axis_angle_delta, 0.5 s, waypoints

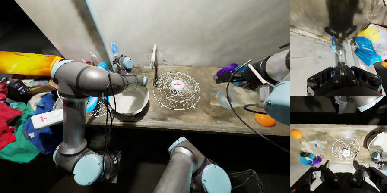R 369 -322 420, 47 2 -88, 0 100 2, 88. L 842 342 152, 70 55 -45, -59 81 6, 10. Camera 71 -1 772, 51 8 -86, 7 -100 -5

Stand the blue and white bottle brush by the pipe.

left position: 0.4 0.4 -0.3; rotation: 0.53 0.62 -0.58 0.9; gripper: 0.0
